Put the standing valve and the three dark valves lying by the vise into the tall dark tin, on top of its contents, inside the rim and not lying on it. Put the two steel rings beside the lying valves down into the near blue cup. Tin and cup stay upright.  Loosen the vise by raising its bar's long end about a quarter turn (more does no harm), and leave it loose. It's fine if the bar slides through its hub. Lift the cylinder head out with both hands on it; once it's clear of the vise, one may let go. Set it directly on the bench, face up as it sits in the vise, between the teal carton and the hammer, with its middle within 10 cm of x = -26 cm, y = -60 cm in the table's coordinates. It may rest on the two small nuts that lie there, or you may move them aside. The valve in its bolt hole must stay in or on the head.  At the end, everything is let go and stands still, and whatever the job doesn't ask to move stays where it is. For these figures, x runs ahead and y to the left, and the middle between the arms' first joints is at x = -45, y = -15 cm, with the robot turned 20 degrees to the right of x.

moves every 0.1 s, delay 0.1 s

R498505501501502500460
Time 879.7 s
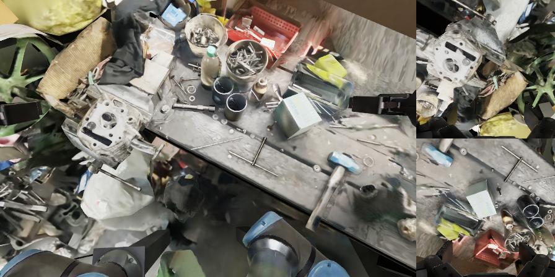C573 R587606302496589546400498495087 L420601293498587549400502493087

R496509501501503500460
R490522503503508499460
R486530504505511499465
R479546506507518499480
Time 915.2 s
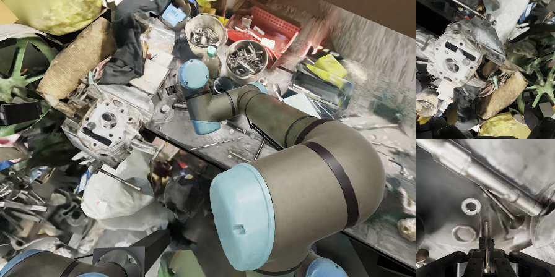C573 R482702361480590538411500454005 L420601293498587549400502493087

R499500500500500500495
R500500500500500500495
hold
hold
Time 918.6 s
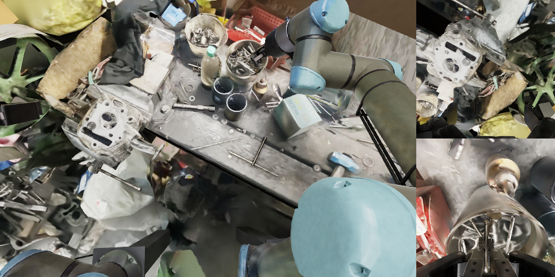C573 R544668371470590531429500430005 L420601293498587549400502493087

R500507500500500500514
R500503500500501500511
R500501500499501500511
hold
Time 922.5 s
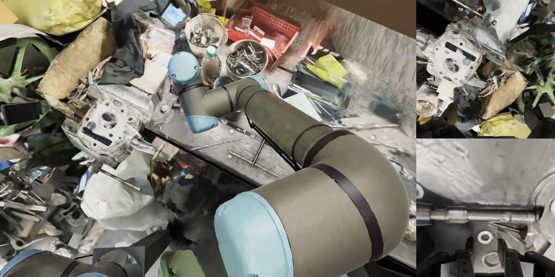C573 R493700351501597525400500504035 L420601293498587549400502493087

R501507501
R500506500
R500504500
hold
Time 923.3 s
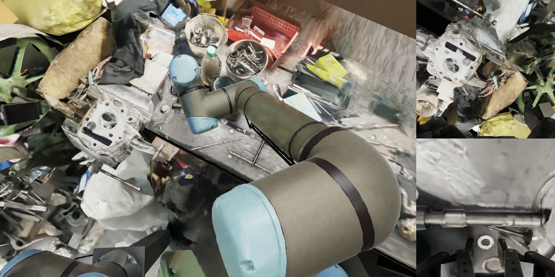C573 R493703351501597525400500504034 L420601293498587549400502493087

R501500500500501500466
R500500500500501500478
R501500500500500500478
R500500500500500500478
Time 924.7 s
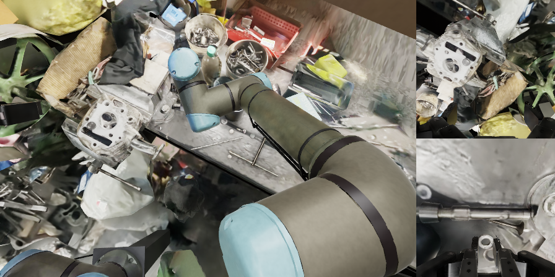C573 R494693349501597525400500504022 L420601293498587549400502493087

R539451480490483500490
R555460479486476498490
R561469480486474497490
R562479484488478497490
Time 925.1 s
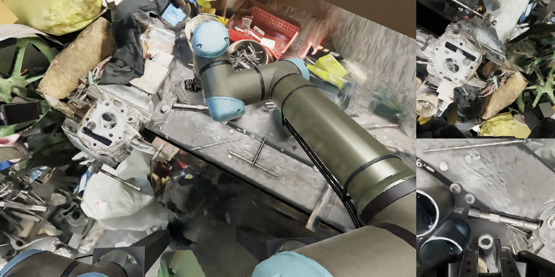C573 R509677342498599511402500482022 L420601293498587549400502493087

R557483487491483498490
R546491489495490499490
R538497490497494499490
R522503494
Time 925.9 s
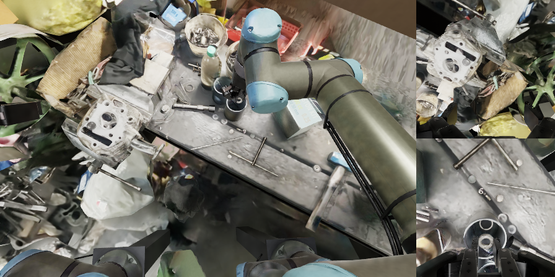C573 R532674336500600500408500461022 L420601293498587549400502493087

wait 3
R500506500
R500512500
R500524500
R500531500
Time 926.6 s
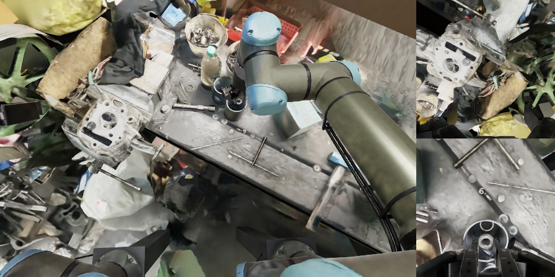C573 R532677336500600500408500461022 L420601293498587549400502493087

R500531500
R500525500
R500517500
R500514500
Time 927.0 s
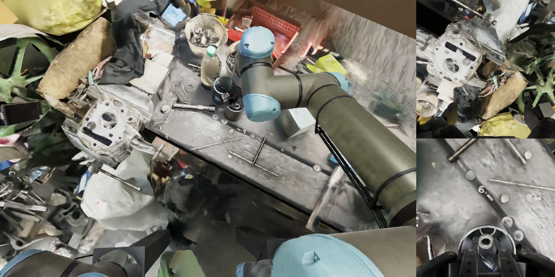C573 R532687336500600500408500461022 L420601293498587549400502493087

R500507500500501500514
R500503500500501500506
R500500500500501500506
hold
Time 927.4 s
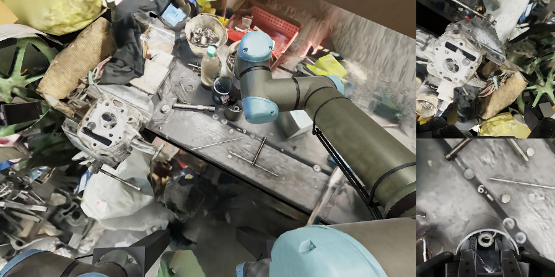C573 R532689336500600500407500462028 L420601293498587549400502493087

hold
hold
hold
R500494500
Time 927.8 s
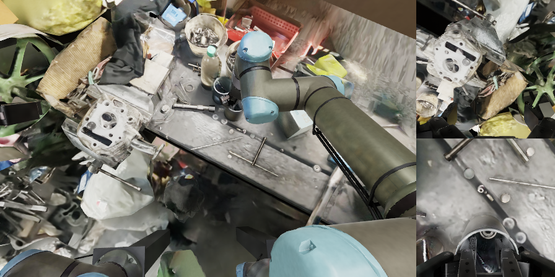C573 R532689336500600500407500462028 L420601293498587549400502493087

R500489500
R500472501
R499460501
R486450508501489500500
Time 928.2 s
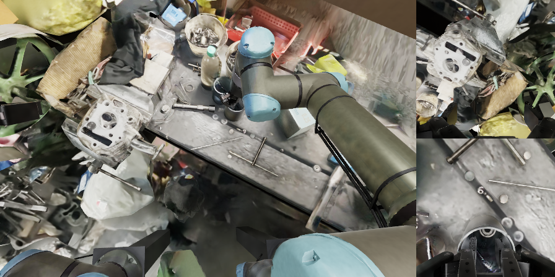C573 R532684336500600499407500462028 L420601293498587549400502493087

R473450514500478500500
R453460517500468500500
R445471514500466500500
R433490508500466500472
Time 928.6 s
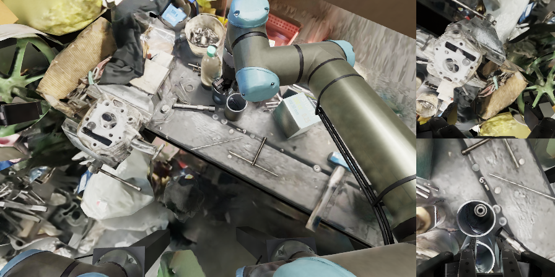C573 R522668340500600500421500439028 L420601293498587549400502493087

R430500505500466500472
R431517503500467500473
R437525504500467500489
R452537507500469500500
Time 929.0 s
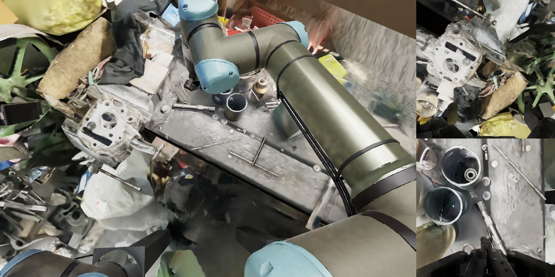C573 R498669343500600500453500412000 L420601293498587549400502493087

R464542509500471500500
R480541508500480500500
R486535505500488500500
R494523502500496500500
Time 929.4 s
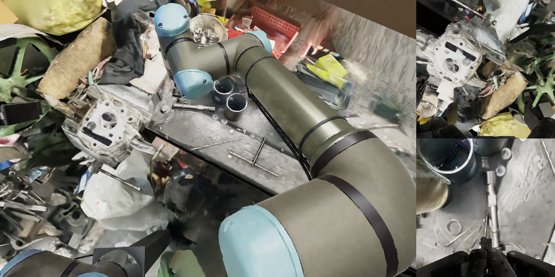C573 R486683345501600500483500401000 L420601293498587549400502493087

R497517500
R499508499
R499504499
hold
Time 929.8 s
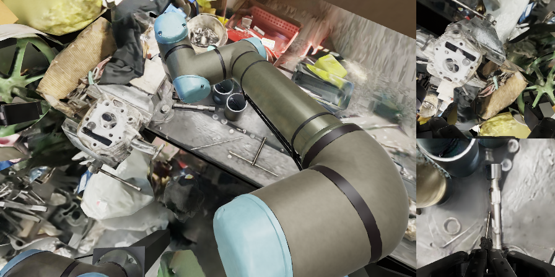C573 R485688346501600500485500401000 L420601293498587549400502493087

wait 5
R500505500
R500509500
R500518500
R500524500
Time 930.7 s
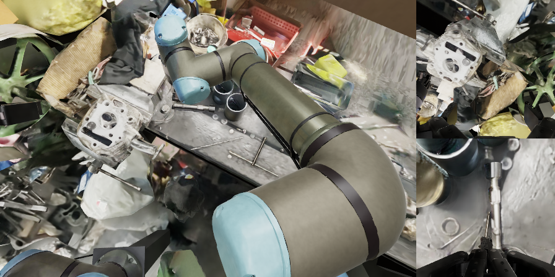C573 R485690346501600500485500401000 L420601293498587549400502493087

R500524499
R500519499
R500513500
R500511500
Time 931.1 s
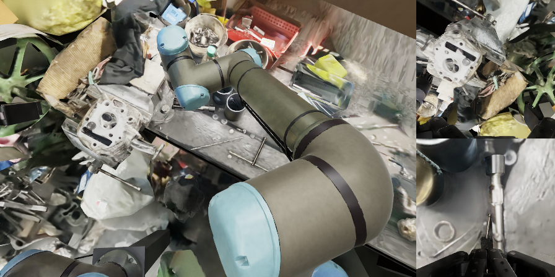C573 R485698345501600500485500401000 L420601293498587549400502493087

R500508500
R500506500
R500503501
hold
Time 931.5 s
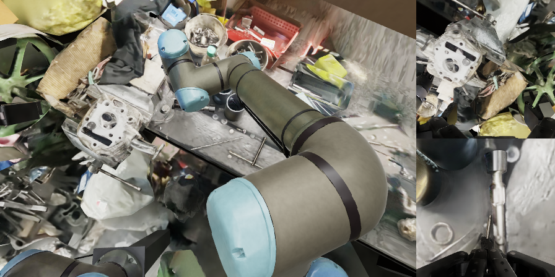C573 R484701345501600500485500401000 L420601293498587549400502493087

R501501502
R503501505
R504501508
R505501510
R505501509
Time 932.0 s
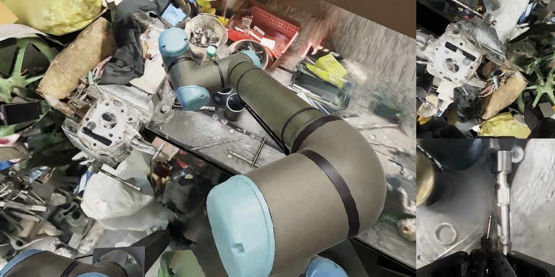C573 R485701347500600500486500401000 L420601293498587549400502493087

R504501509
R503501505
R502501503
R502497500
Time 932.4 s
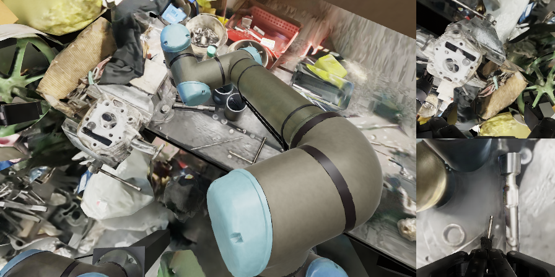C573 R486701350500600500486500401000 L420601293498587549400502493087

R502492500
R502488501500500500524
R501485502501500500524
R501489502501500500523
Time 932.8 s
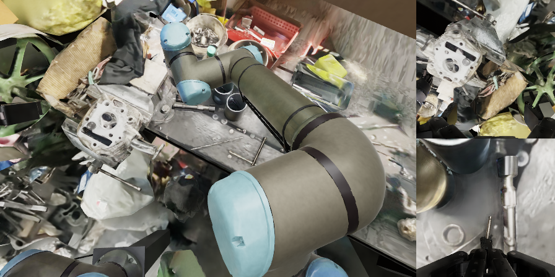C573 R486699349501600499486500401007 L420601293498587549400502493087

R501493502500500500510
R500496502
R500497502
hold
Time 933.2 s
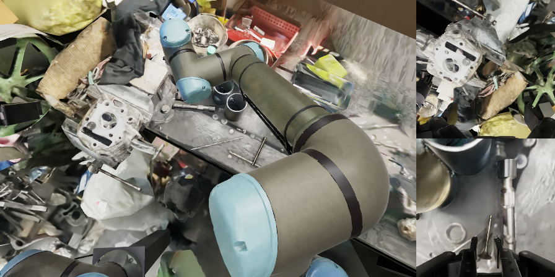C573 R486697349501600499486500401024 L420601293498587549400502493087

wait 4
R499503500501503500500
R498507499501506500500
R498512497500508500500
R498516496499508500500
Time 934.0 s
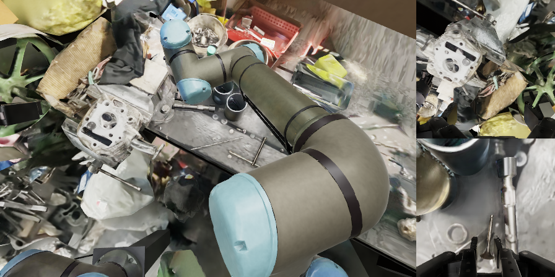C573 R486697350500600501481501402024 L420601293498587549400502493087

R499516496499505500500
R499514497
R500509498
R500505498
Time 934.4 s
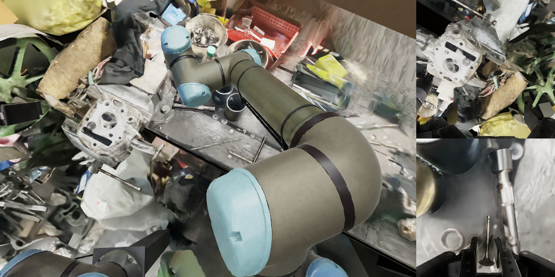C573 R486702349500600500476500403024 L420601293498587549400502493087

R500502498500500500476
R500502498500501500476
R499501499500501500477
R499501499500500500492
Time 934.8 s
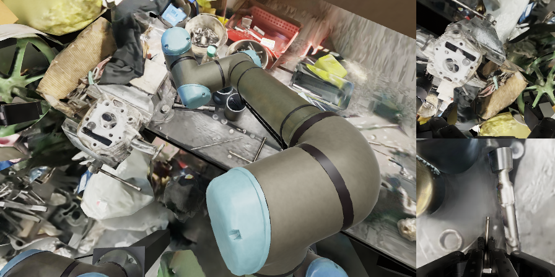C573 R486703349500600500475500403007 L420601293498587549400502493087

R499501499500500500493
R500501499500500500493
R500501498
R500501498
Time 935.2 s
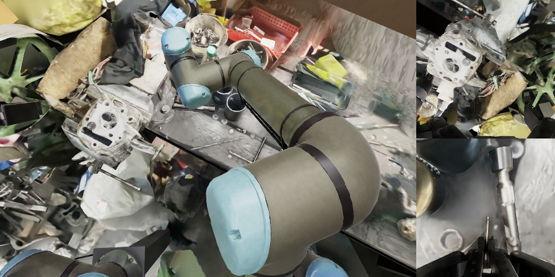C573 R486703349500600501475501403007 L420601293498587549400502493087

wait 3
R499495499
R499490498
R499480499
R500474500
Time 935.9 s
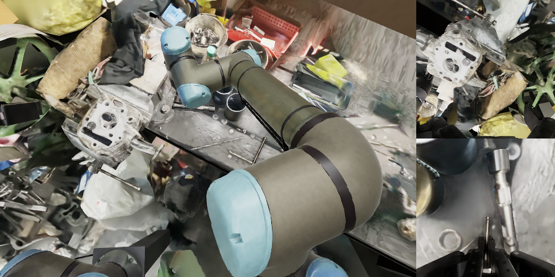C573 R486701349500600500475500403007 L420601293498587549400502493087

R502461501
R505453501
R512441503500502500493
R517437503500504500493
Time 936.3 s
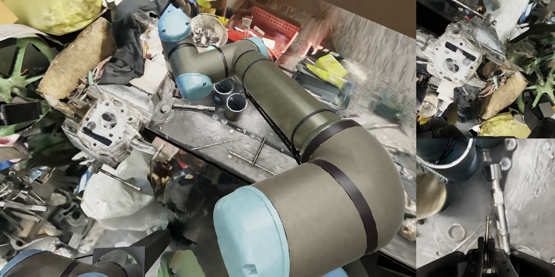C573 R487687348500600500475500403007 L420601293498587549400502493087

R522432503500506500493
R523431502501506500493
R528431504501507500493
R530432506500507500493
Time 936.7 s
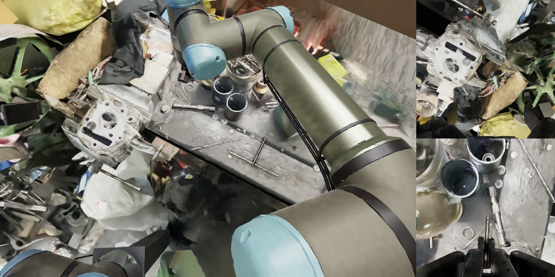C573 R494664349500600500468500405007 L420601293498587549400502493087

R541442514500510500493
R547450520500513500493
R556477529501517500493
R558495535500519500493
